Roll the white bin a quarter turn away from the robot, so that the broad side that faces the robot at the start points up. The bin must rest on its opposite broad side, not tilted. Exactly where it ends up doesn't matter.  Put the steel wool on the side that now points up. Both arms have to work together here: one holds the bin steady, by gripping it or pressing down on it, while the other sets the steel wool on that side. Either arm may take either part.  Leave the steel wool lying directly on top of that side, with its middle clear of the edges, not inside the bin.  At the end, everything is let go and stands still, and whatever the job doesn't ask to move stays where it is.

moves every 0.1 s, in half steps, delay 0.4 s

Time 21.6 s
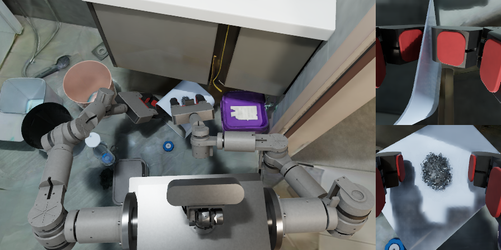C570 R501835402489577563599501516106e581747318 L466870414550576542436499577001e409732326

R514464440 L497504500500500500540
R509474450e504520489 L501502502500500500540
R509484463e500520487 L503502500500500500532
R504492482 L502500499500500500540
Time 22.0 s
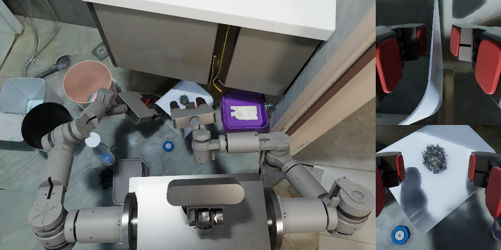C570 R501827393489577562599500517106e583747319 L466870414550576542436500577040e409732326

R502500496 L500502500500500500508
L487490490500500500513
L471480477
L456464461
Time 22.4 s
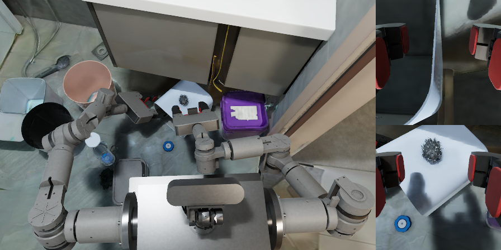C570 R504821385489577563599500516106e584749318 L466871414550576542436500577104e409732326

L440452450
L436442451
L433442451
L447452465
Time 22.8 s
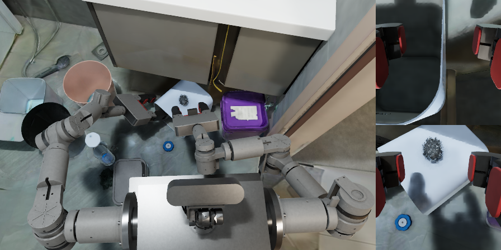C570 R504821385489577563599500516106e584749318 L463868409551576541437500578106e403727327

L464464477
L481480489e462488484
Re501508494 L493496498
Re501508494
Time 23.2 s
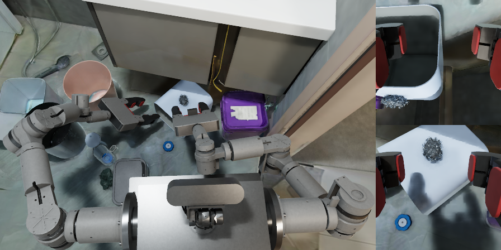C570 R504821385489577563599500516106e584749318 L449857399550576541437500577106e386712325

hold
hold
hold
hold
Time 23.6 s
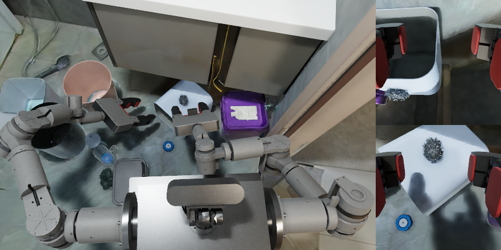C570 R503821385489577563599501516106e584750318 L446853397550576542437499577106e379708323

hold
hold
hold
hold
